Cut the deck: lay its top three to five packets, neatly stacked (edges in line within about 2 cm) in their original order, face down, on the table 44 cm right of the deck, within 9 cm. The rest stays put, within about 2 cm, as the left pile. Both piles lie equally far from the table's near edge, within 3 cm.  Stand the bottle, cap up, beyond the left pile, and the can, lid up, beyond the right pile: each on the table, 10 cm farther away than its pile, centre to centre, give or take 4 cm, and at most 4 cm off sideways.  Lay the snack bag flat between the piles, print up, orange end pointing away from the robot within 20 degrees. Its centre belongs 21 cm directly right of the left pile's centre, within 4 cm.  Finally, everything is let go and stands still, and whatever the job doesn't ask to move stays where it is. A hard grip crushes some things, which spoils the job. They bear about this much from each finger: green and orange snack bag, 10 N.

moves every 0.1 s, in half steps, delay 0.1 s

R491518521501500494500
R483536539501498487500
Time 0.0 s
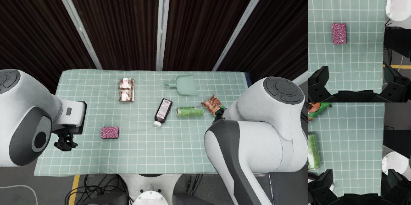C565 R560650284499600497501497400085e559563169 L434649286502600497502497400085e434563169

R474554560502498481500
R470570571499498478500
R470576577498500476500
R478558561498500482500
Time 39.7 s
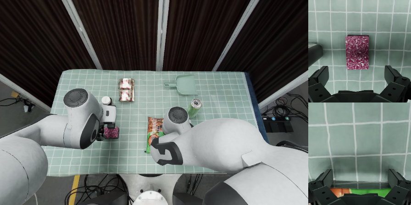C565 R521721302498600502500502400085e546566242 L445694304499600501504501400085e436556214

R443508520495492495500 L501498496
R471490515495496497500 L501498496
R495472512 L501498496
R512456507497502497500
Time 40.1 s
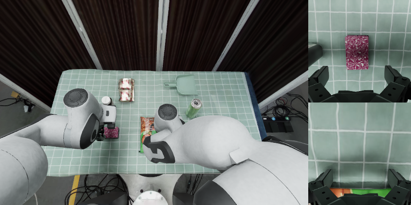C565 R513721304498600501506501400085e543568243 L445694304499600501503501400085e436556214

R520446505
R521440501
R520444497
R515458492 L499500504
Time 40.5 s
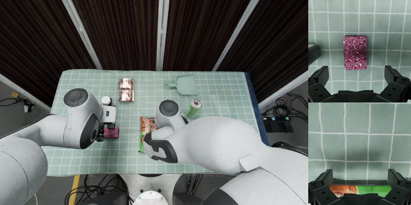C565 R514716307498600502505502400085e545566240 L445694303499600500503500400085e436556214

R514466488 L499500504
R513472486
R513472486495500497500
R513470486
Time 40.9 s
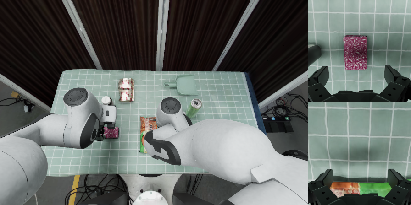C565 R516712307499600502505502400085e546564237 L445693303499600500503500400085e436556214

R514468488
R514468488
R512474489
R509480487
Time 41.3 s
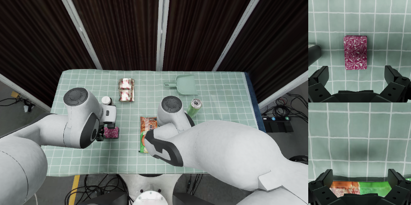C565 R517710307499600502505502400085e547563235 L445693303499600500503500400085e436556214

R507486488
R507488486
R505488488
R505488488
R505488488
R505488488
R505488488
R505488488
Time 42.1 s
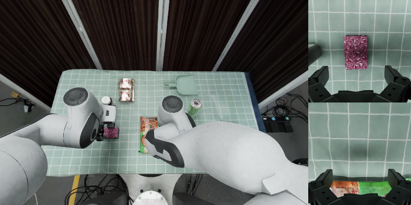C565 R517709307499600501505501400085e548562234 L445693303499600500503500400085e436556214

R504488491
R503492495
R501496498
hold
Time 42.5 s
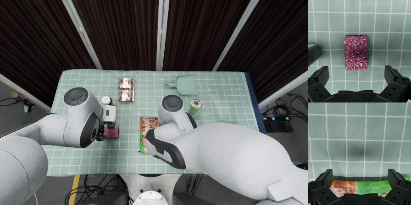C565 R518707306500600500505500400085e548561232 L445694303499600499503499400085e436556214

hold
hold
hold
hold
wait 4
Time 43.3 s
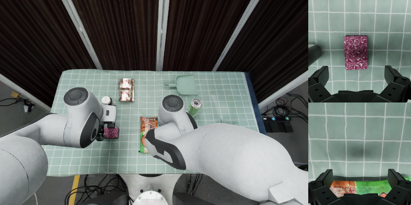C565 R518707305500600500505500400085e548561232 L445694303499600499503499400085e436556215

hold
R520486497 L500528502500498500492
R542470494500504500500 L503558505500498500492
R566452490 L503582505500498500495
R579436487500506500500 L503600505
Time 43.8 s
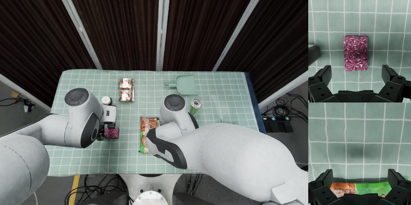C565 R520706305500600499504499400085e549561230 L445696304500600499503499400077e436556217

R584428481502506500500 L501606504
R581424478502506500500 L501592504
R580424474502506501500 L499576506
R578426475502506501500 L500560508
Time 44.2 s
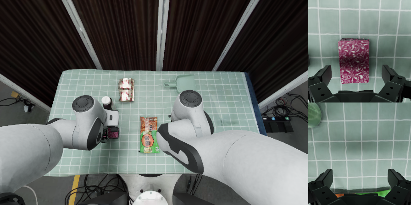C565 R532698305500600499501499400085e554558222 L445710303501600498503498400077e437559230

R558444477 L499538513
R559446481502506500500 L499528513
R564448482 L498522511505496503500
R575444486502506500500 L496522509505496503500
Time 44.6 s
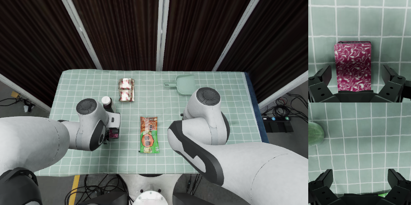C565 R542690303499600499498499400085e558556212 L446716303501600497503497400077e437562237

R561456489 L496518507505496503500
R569458495 L496514507
R575462502501504498500 L496510507
R587464510501504496500 L496506507
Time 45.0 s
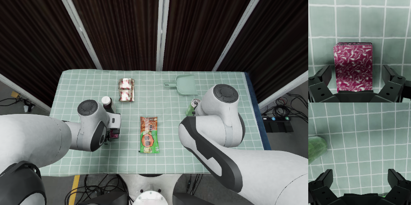C565 R551684302498600499495499400085e561555206 L446718303501600498503498400077e437563239

R572470509501504496500 L496504507
R576476523501504494500 L496504507
R578480532501504494500 L496504507
R587484545501504494500 L495504505
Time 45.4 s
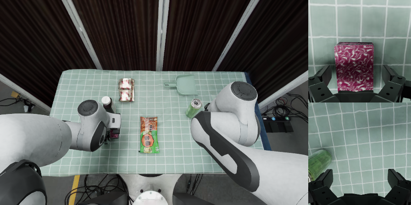C565 R561681304497600500492500400085e562555204 L446718304500600498503498400077e437563240

R571488538499502494500 L497504505
R573498546499502494500 L499502504
R575506554496502493500 L499502504
R584512564496504493500 L499502504
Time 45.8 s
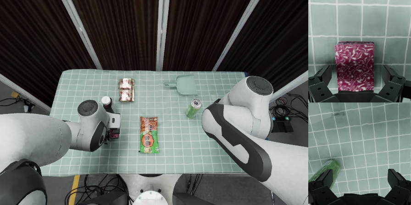C565 R571679308497600501489501401085e563555206 L445718304500600499504499400077e437563240

R569512553496504493500 L499502504
R572514557497504495500 L499502502
R572514560497504495500
R581512569497504497500
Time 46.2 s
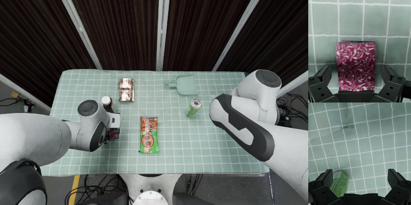C565 R580680314498600501487501401085e564556214 L445718304500600499504499400077e437563240

R564510559
R566512560498504499500
R569514561498506499500
R576512568498506499500
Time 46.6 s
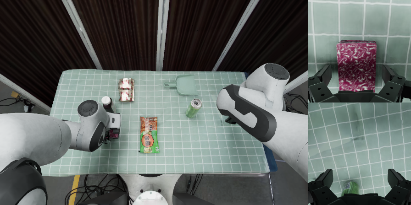C565 R590681321499600501485501401085e565558222 L445718304500600500505500400077e437563240

R563510557498504499500
R566512558498504499500
R563512557498504499500
R561510557498506499500
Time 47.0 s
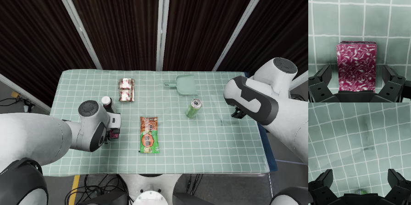C565 R599683328499600501483501402085e566560230 L445718304500600500505500400077e437563240

R558508554497504497500
R546508544
R538506538498502499500
R531506534
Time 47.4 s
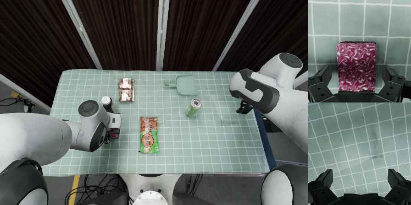C565 R606684333499600501481501402085e567563237 L445718304499600500505500400077e437563240

R530504532
R529502528498504499500
R527502526
R527502524
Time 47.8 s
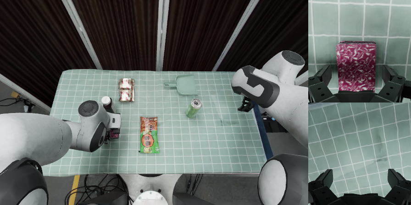C565 R609685336499600501480501402085e568564240 L445718304499600500505500400077e437563240

R525502525
R524500523
R519500520
R514500517
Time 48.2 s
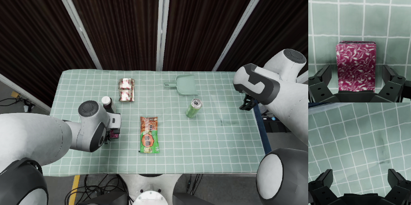C565 R611685338499600501479500402085e569565242 L445718304500600500505500400077e437563240

R512500514
R509498512
R509498512
R509498510
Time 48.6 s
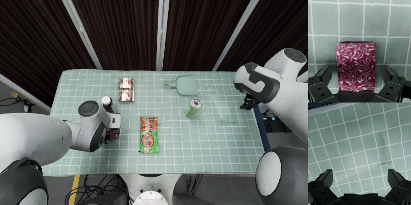C565 R612685338499600500479500402085e569566243 L445718304500600500505500400077e437563240

R506500509
R506500507
R506500507
R503498505
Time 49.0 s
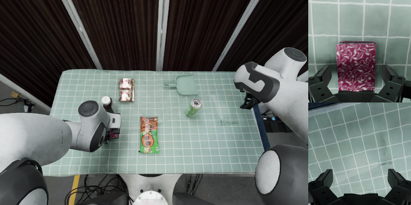C565 R612685339499600500479500402085e569566243 L445718304500600500505500400077e437563240

R503498505
R500500502
hold
hold
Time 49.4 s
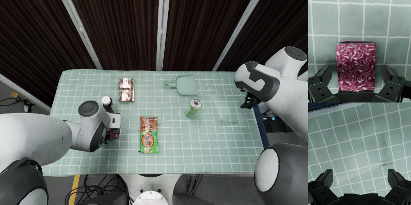C565 R613685339500600500479500402085e569567244 L445718304500600500505500400077e437563240

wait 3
L500500500500500500460
L500500500500500500460
L500500500500500500460
L500500500500500500460
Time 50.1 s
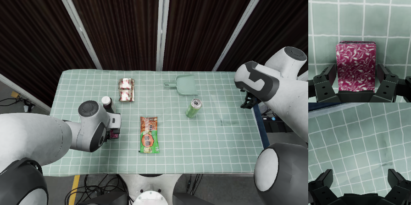C565 R613685339500600500479500402085e569567244 L445718304500600500505500400059e437563240

L500500500500500500460
L500500500500500500460
L500500500500500500460
hold
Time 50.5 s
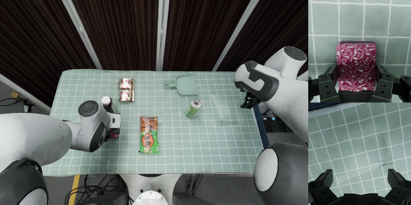C565 R613685340500600500479500402085e569567244 L445718304500600500505500400054e437563240

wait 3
L500496500
L500492500
L500480500
L500468500
L526452496
L549442488
L576444481
L595450477496500499490
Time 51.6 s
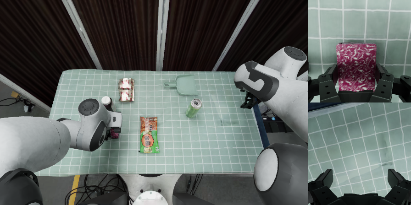C565 R613685340500600500479500402085e569567244 L448714305499600501504501400054e438562236

L593460475
L595470475
L594476479
L589480484
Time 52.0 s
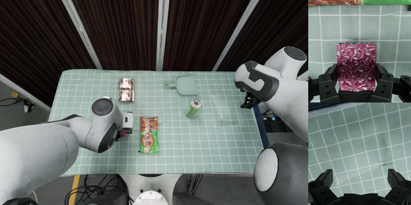C565 R613685340500600500479500402085e569567244 L462709303499600502502502400054e440560230

L594484489496498499490
L598488495
L594492498
L597496499494498499490
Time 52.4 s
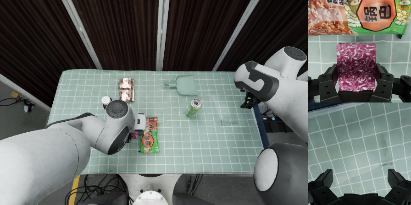C565 R613685340500600500479500402085e569567244 L475706301500600502502502400054e443559229

L599502502494498499490
L596506503494498501490
L598508505494498501490
L600510504492500502490
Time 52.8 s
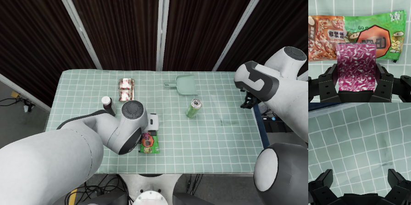C565 R613685340500600500479500402085e569567244 L488705301501600503502503400054e446560230

L596510505492500502490
L598510507492500502490
L602510506495498503490
L596510507495498503490
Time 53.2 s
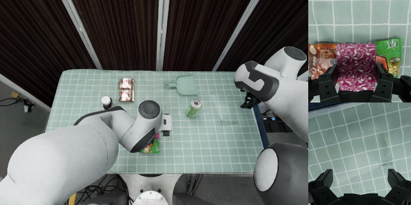C565 R613685340500600500479500402085e569567244 L501705300501600502501502400054e450562233

L600510506495500503490
L602510506494500501490
L596512507495500503490
L599514509495498503490
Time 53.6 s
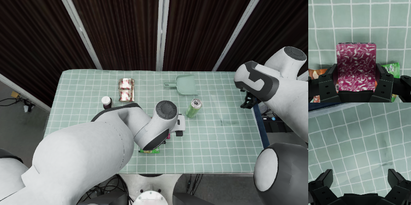C565 R613685340500600500479500402085e569567244 L515705300501600502500502400054e455565237

L601518510495498503490
L597518511495498503490
L600522513495500503490
L602526514495500503490
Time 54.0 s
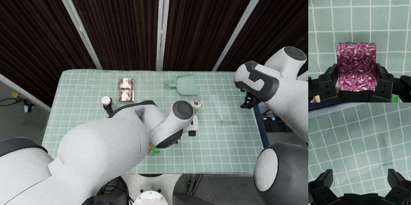C565 R613685340500600500479500402085e569567244 L528706301501600502500502400054e460568241

L596526515495500503490
L599530517495498503490
L595532518495498503490
L589530519495498505490
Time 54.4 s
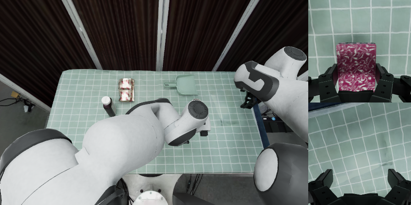C565 R613685340500600500479500402085e569567244 L541708301502600501500501400054e466574245

L568526516497498505490
L553530516
L541534515
L534536514
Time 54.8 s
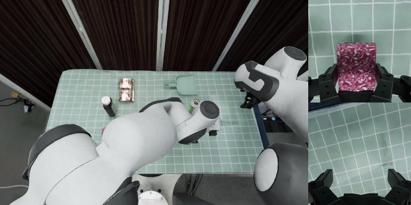C565 R613685340500600500479500402085e569567244 L550712302502600501499501400054e471579249

L530534513
L524524513
L519522512
L515520511
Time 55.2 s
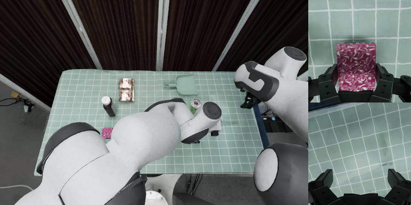C565 R613685339500600500479500402085e569567244 L553716303501600501500501400054e474582251

L511516510
L510518508
L510518508
L510518508
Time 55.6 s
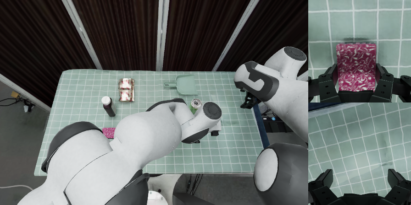C565 R613685339500600500479500402085e569567244 L554717303501600500500500400054e475584252

L510520508
L510516508
L512512507
L512508507
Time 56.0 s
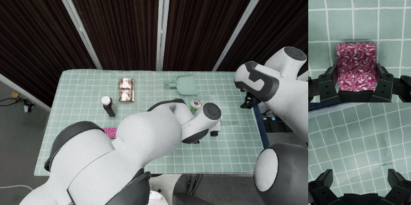C565 R613685339500600500479500402085e569567244 L554719303500600500500500400054e476585252

L512506507
L510506508
L510506508
L510506508
L510506508
L510506508
L510506508
L507506504
